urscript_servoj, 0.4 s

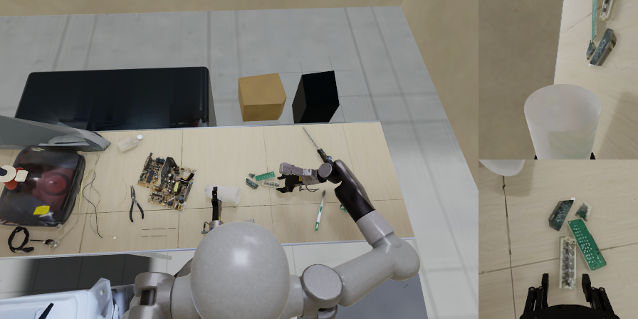R joints 56 66 -69 -90 34 17 58, 425 -201 55, 10 63 -77, 99 -16 0, 46. L joints 13 21 50 -118 76 57 -6, 375 84 70, 97 2 -24, -23 -16 -96, 62. Camera 67 -2 1179, 39 -1 -92, -1 -100 1
servoj([0.9703, 1.1518, -1.1994, -1.5701, 0.6020, 0.2921, 1.0101]) # right
rq_move(86) # right
servoj([0.2290, 0.3626, 0.8746, -2.0620, 1.3347, 0.9863, -0.1084]) # left
rq_move(27) # left

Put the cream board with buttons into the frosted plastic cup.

servoj([0.9467, 1.1372, -1.2064, -1.5608, 0.6043, 0.2903, 0.9653]) # right
rq_move(175) # left
